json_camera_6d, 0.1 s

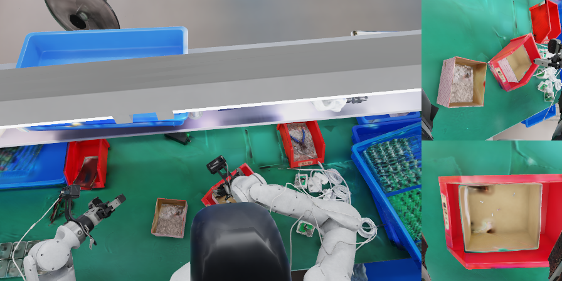R 64 167 1141, -25 3 97, 80 -55 23, 120. L -321 193 958, 46 -47 75, 73 -28 -63, 120. Camera 1305, -1 -43 -90
{"right": {"position": [0.064, 0.167, 1.141], "rotation": [-0.538, -0.835, -0.112, 0.805, -0.549, 0.226], "gripper": 0.120}, "left": {"position": [-0.321, 0.193, 0.958], "rotation": [-0.504, -0.836, -0.217, 0.729, -0.277, -0.626], "gripper": 0.120}}

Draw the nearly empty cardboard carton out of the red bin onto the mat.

{"right": {"position": [0.055, 0.189, 1.157], "rotation": [-0.535, -0.833, -0.138, 0.800, -0.553, 0.232], "gripper": 0.097}, "left": {"position": [-0.321, 0.193, 0.958], "rotation": [-0.503, -0.837, -0.217, 0.730, -0.277, -0.625], "gripper": 0.120}}
